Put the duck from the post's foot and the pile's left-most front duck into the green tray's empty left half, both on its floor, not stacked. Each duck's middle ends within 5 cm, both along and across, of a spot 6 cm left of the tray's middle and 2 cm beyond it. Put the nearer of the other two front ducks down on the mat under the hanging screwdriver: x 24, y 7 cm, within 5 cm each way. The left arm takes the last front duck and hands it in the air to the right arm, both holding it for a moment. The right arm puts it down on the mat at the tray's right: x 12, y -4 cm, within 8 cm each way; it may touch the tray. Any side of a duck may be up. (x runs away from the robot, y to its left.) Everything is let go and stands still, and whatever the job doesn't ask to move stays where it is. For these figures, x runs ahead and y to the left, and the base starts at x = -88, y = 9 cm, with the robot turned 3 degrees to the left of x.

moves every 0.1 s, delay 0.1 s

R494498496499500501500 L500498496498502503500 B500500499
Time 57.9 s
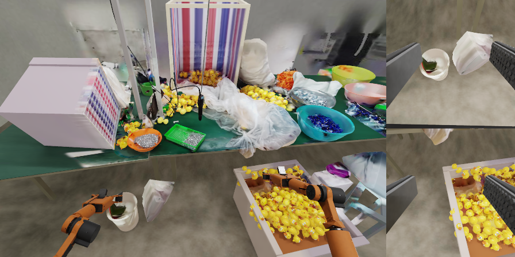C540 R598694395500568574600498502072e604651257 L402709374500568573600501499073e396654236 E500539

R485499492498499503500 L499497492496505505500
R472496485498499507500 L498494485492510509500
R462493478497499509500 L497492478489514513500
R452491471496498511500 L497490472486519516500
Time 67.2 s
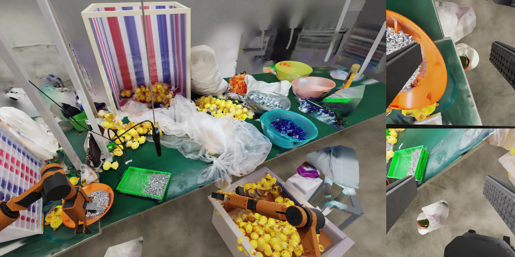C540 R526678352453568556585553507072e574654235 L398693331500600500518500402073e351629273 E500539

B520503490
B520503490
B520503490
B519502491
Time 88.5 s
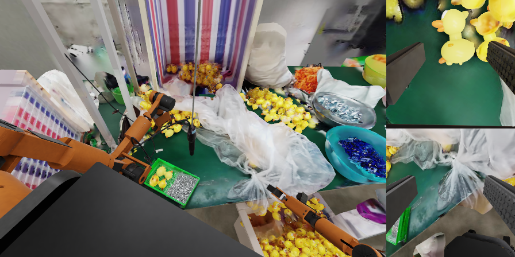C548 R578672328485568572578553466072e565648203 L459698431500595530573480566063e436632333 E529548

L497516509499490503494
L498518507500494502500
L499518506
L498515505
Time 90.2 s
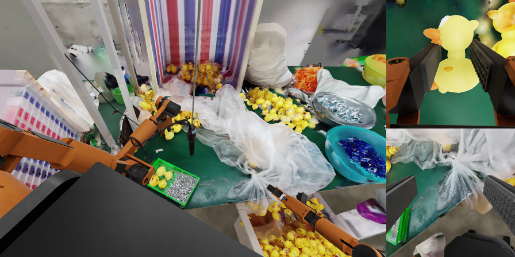C548 R578672328485568572578553466072e565648203 L461704426497596528572483567033e437633331 E529548

L513498473498531496490
L515497473499534495490
L514498472501534494490
L514497472503533494490
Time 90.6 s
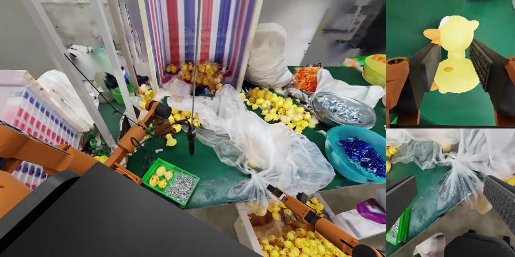C548 R578672328485568572578553466072e565648203 L467703415517596522594478524033e426639325 E529548

L513498471505533494490
L514497472506533493490
L514498472508533493490
L514497473510532492490
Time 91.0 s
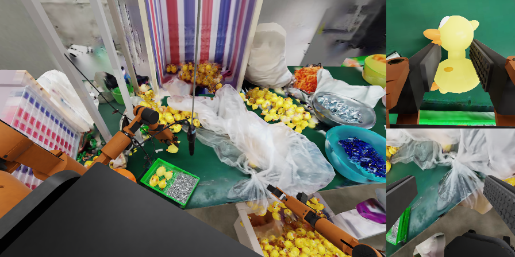C548 R578672328485568572578553466072e565648203 L474701403536592517591469471034e411641320 E529548

L513497472511530491490
L514497473513530491490
L517502477511523493490
L521507481508516495490
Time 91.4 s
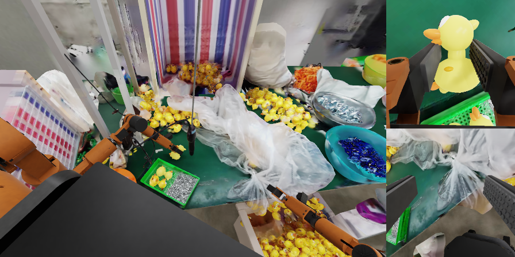C548 R578672328485568572578553466072e565648203 L481700392554583512563470428033e398642316 E529548

L524511488504509497490
L524513494
L520510496
L515508497
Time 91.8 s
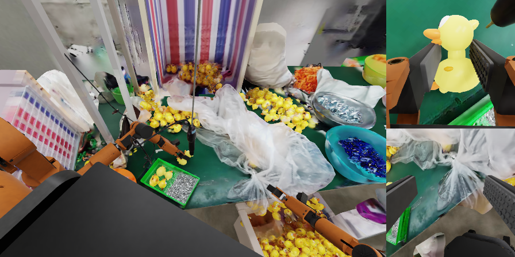C548 R578672328485568572578553466072e565648203 L491705387559580510552472420033e400643314 E529548

L508504499501500500540
L502501500501500500540
L500500500500500500536
L500500500500500500517
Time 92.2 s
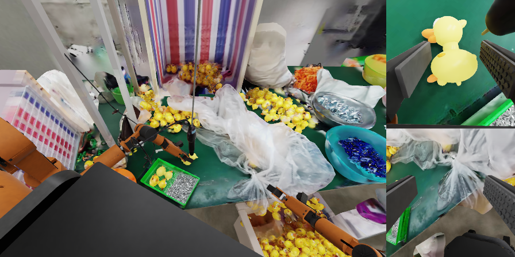C548 R578672328485568572578553466072e565648203 L494706387559580511552472419062e403643314 E529548

hold
hold
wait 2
L497494499
L493489499
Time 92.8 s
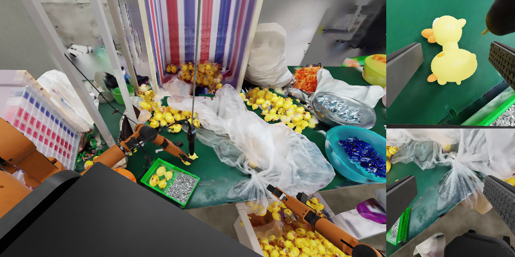C548 R578672328485568572578553466072e565648203 L494706387559580511552472419071e402643314 E529548

L486479498
L480470497
L478473502498496502500
L478478508496493503500
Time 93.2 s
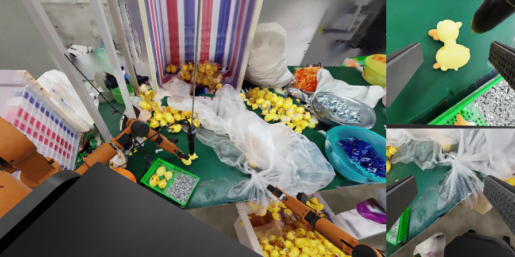C548 R578672328485568572578553466072e565648203 L487696386558580511554472420071e398642314 E529548

L480490518494487505500
L482499527492481507500
L483501532493477508500
L481502535493475509500
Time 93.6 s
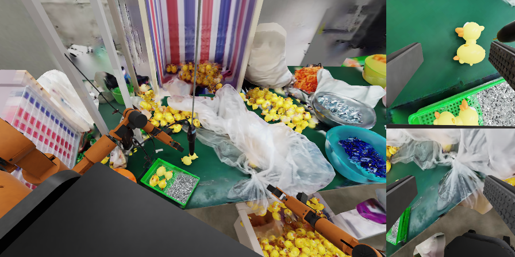C548 R578672328485568572578553466072e565648203 L479693395548586515573470439071e401641319 E529548

L482502535493474508500
L483502536494473507500
L488501536496472504500
L493501535496470502500
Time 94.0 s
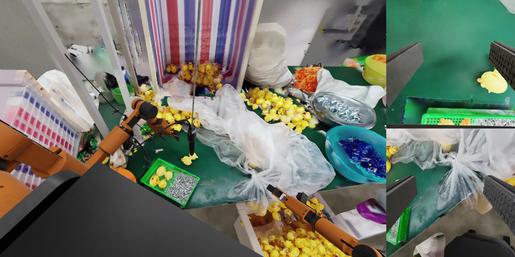C548 R578672328485568572578553466072e565648203 L471694410530593522594474479071e413639325 E529548

L499501533496469500500
L504500533497468498500
L508500533497468496500
L510499532498468495500
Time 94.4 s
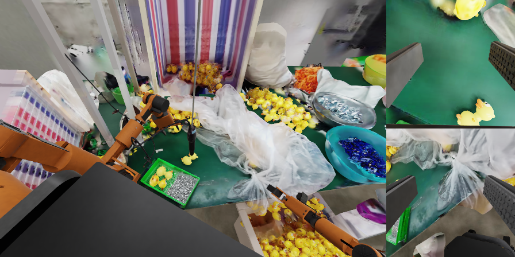C548 R578672328485568572578553466072e565648203 L470695424519594528592473529071e428636331 E529548

L509499528499472495500
L508499524500477495500
L505499515500485497500
L504499509500492498500
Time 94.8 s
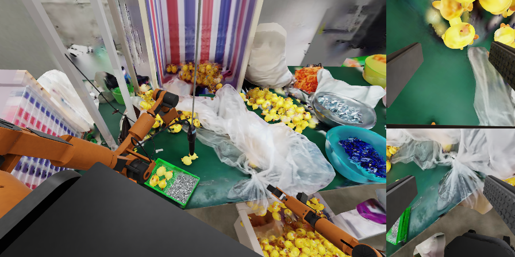C548 R578672328485568572578553466072e565648203 L473695435513594533571468562071e439630335 E529548

L502500505500496499500
L500499501
hold
hold
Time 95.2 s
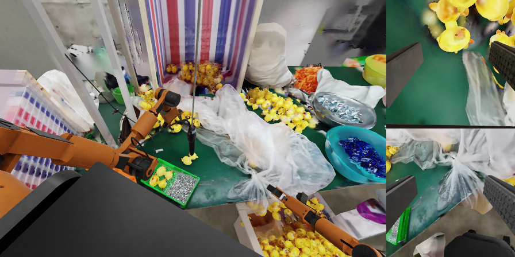C548 R578672328485568572578553466072e565648203 L474695437513593534567467566071e441629336 E529548

L501508503
L502516506
L503523509
L504529511
L503523509
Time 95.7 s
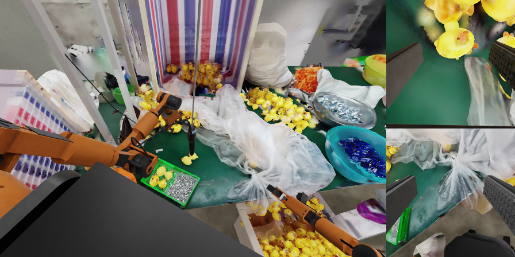C548 R578672328485568572578553466072e565648203 L474704440513593533567467567071e441627338 E529548

L502516507
L502508504500500501460
L501502501499500501460
L500500501500500500460
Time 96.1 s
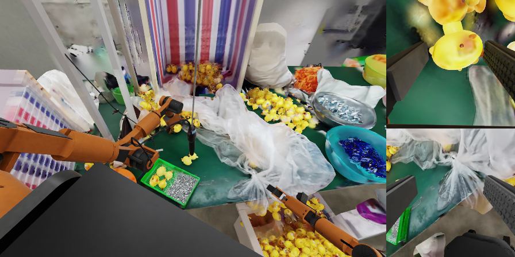C548 R578672328485568572578553466072e565648203 L475710442512594533567468567058e441625341 E529548

L500499501500500500460
L500500499500500500460
L500499500500500500460
hold
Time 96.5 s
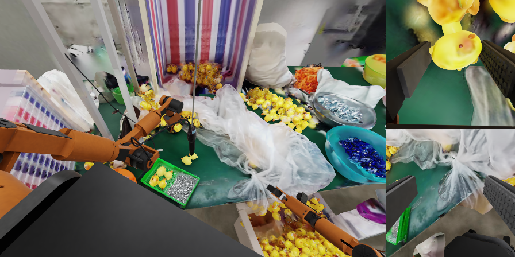C548 R578672328485568572578553466072e565648203 L475710443512594533567468567054e441625341 E529548

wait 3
L501499494
L502499487
L503497476
L504495467500501500490
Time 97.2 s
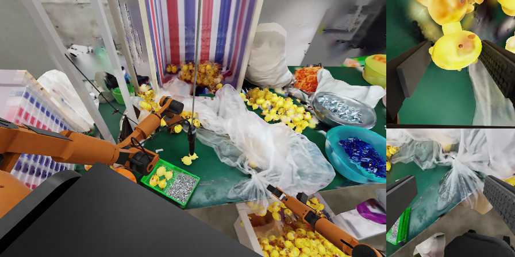C548 R578672328485568572578553466072e565648203 L476709439512594533567468566054e441628338 E529548

L498490464500508498490
L491486462499514497490
L484481461499517497490
Re506501499 L482479459500521496490
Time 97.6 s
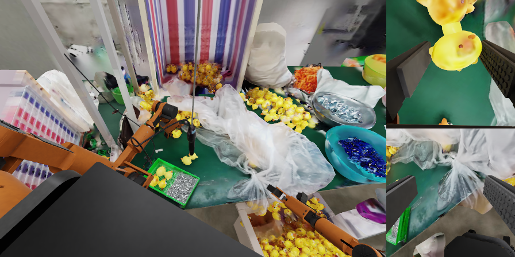C548 R578672328485568572578553466072e565648203 L475703423520593531576466555054e436637325 E529548

R493501502499500501500e504501501 L484482457499522496490
R487502504499499503500 L486484456498522496490
R475503508498499506500 L491488455497523495490
R465505512497498508500 L495491455497523495490
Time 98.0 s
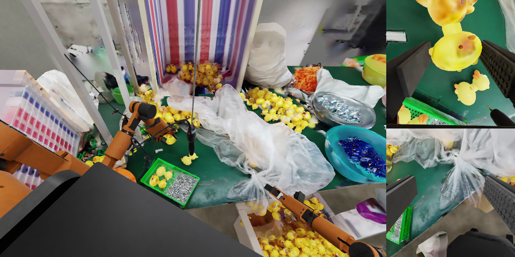C548 R574673329483568571576555465072e565648204 L469695405535592520588461526054e421642318 E529548

R460505514497497509500 L498494456497523494490
R460505514497498510500 L499496456496524493490
R459505514497498510500e500499511 L501496456497524492490
R459505513497498510500e505499510 L502495457498523491490
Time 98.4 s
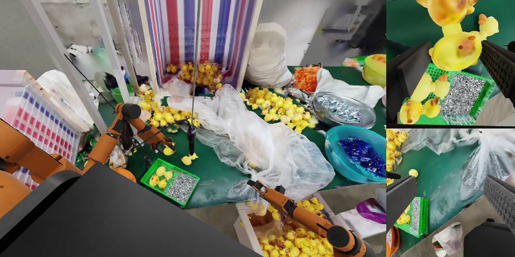C548 R557676335470569566569564465072e560646211 L469692385548588500588452495054e409643315 E529548

R461505513498498509500 L507496457498522491490
R461506513497498509500 L513497458499523491490
R459505514497497510500e501497515 L522498462501523490490
R459505514497497510500e506498514 L529499464502521490490
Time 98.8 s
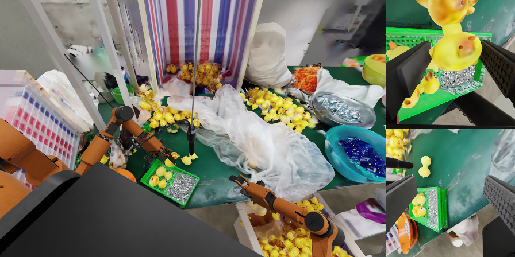C548 R539678340458566562560572464072e558645216 L474690367557580481573441465054e403643313 E529548

R461506513497498509500 L535499466503520491490
R461506513497498509500 L539500469504520491490
R460504513497498509500e503496517 L535500475503516491490
R463504513497498509500e508497517 L529499479502513492490
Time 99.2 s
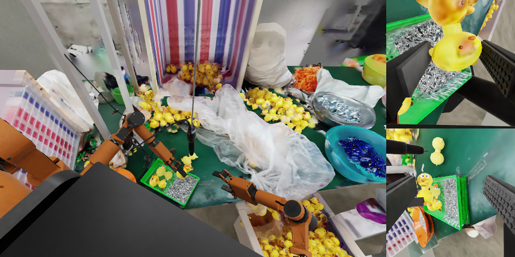C548 R521681346447562557550578462072e557643222 L488691353559574467549435443054e407644313 E529548

R473504509498498506500 L520500485502509495490
R483502506498499504500 L512500491501505497490
R492501503e508500505 L505500497
Re509502501 L501499500
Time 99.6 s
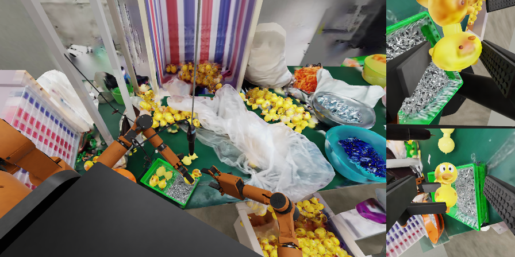C548 R510682349440559554544581461072e558642227 L496691348560570461537433436054e410644313 E529548

hold
hold
hold
R497503503
R494505506
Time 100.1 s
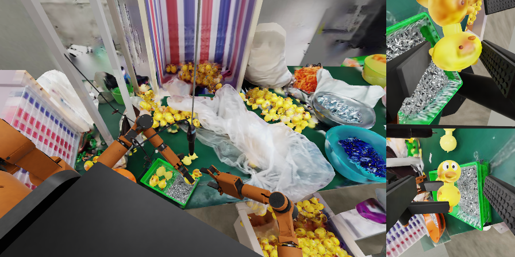C548 R510683349440559554544581461072e560642228 L496691348560570461537433436054e410644313 E529548

R489510512
R484515517e508496515
R484515515501500500500e510497514
R487512514
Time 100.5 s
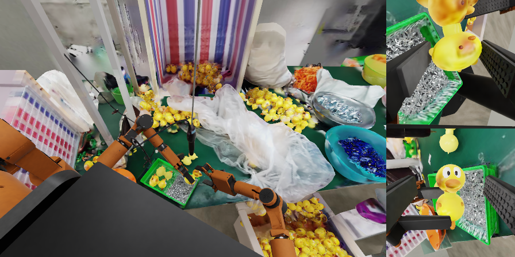C548 R504687355440559554544581461072e560640233 L496691348560570461537433436054e410644313 E529548

R490509510
R492505507
R496503504500500500460e509499506
R499501502500500500460e513501503
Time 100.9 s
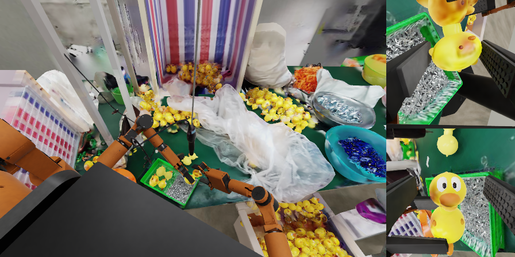C548 R501691359440559554544581461066e561639237 L496691348560570461537433436054e410644313 E529548

R502501501500500499460
R501500500500500500460
R500500500500500500464
R500500500500500500464
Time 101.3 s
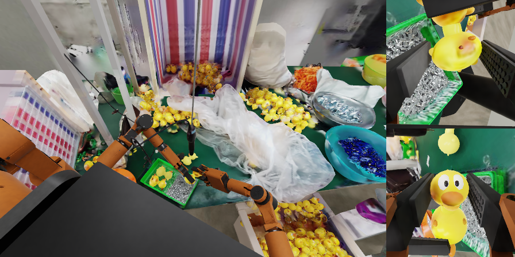C548 R500691359440559554544581461036e563639237 L496691348560570462537433436054e410644313 E529548

R501500500500500500464
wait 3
L500500500500500500519
L500500500500500500519
L497496502500500500517
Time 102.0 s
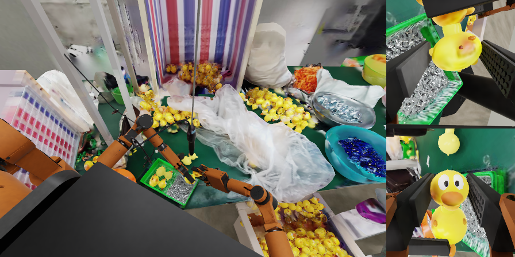C548 R500691359440559554544581461036e563639238 L496691348560570462537433436060e410644314 E529548

L493492504500500500506
Re511501502 L486483510
Re513502502 L479476514
R505501501499501498490 L477473516
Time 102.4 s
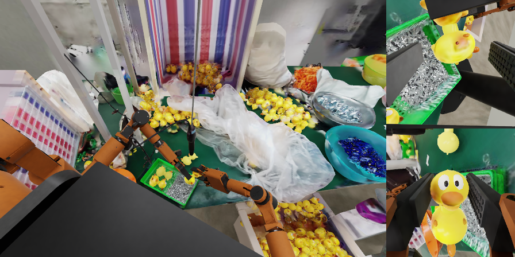C548 R501692359440559554544581461036e565639238 L492685350560570461536433436071e408643316 E529548

R508501501497502497490 L477473516
R517503502494503494490 L484481512
R526505503492504492490 L490489507
R535506504491506488490e521492519 L495495503
